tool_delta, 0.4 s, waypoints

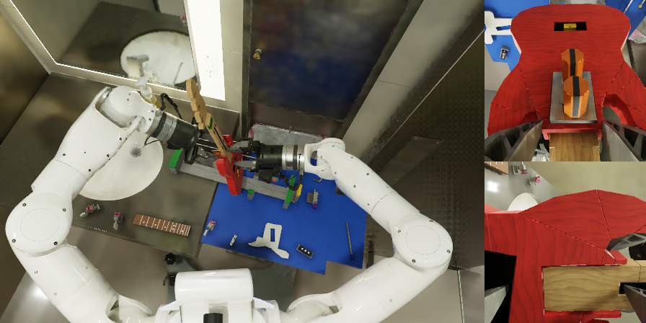R -16 830 427, -96 23 14, -23 -97 4, 81. L -53 793 431, 80 60 -7, 8 2 100, 46. Camera 1083, 1 90 44, 100 -1 0

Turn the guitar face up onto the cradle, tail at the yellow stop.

R501501500500501500459 L500500500500500500454
